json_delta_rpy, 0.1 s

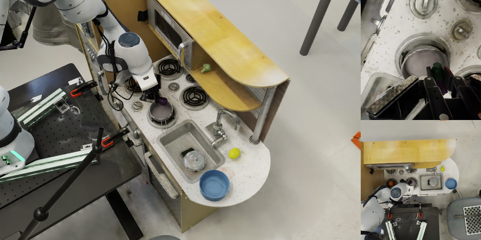R 548 6 165, 18 -9 -98, 80 59 10, 23. Camera 191 -794 1363, 28 46 -84, 86 -51 0

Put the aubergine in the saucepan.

{"arm": {"position": {"x": 0.3, "y": -0.5, "z": -5.8}, "rotation": {"roll": 0.1, "pitch": 0.1, "yaw": -0.1}, "grip": 0.00}}
